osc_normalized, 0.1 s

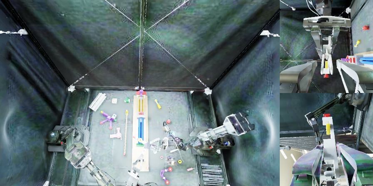R -69 -51 287, 0 100 1, -1 1 -100, 22. L -134 -12 289, 87 -49 0, 0 0 -100, 40. Camera -208 17 1216, 45 -1 -89, 2 -100 2

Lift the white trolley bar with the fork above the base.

[0.000, 0.000, 0.000, 0.000, 0.000, 0.000, 1.00, 0.016, -0.007, 0.001, 0.000, 0.000, 0.000, -0.36]
